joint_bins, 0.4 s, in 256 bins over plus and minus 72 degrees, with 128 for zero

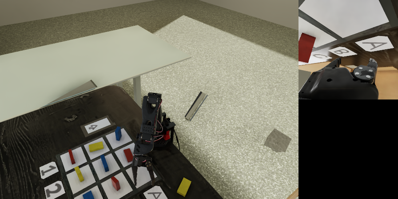R joints -48 -23 69 -3 102, 144 169 48, 49 56 -67, -81 58 -11, 50. Camera 278 481 703, -36 -68 -64, -88 47 0

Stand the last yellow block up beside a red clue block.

114 137 102 160 139 130
